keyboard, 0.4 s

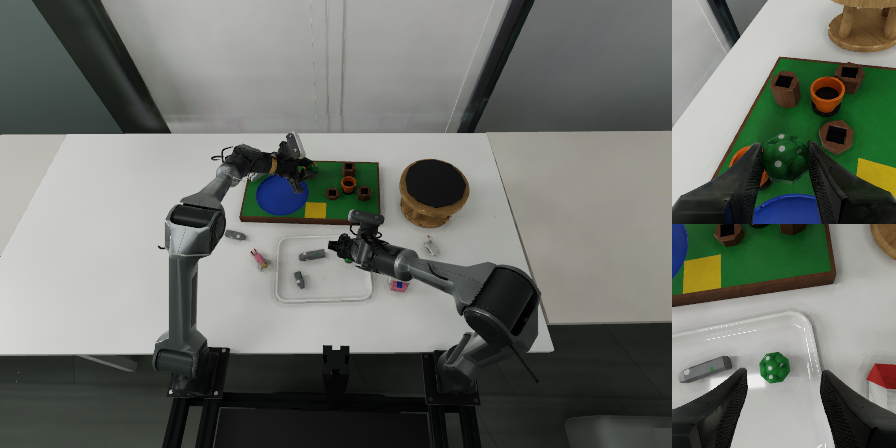R 60 807 414, -6 86 50, 98 15 -13, 59. L -72 800 673, 73 58 36, 32 17 -93, 37. Camera 907, 0 86 52, 100 0 0

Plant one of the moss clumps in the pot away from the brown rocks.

R> a13 f8 s5 k1 e1 l2 L> a4 r1 w22 k2 q4 l5 x14
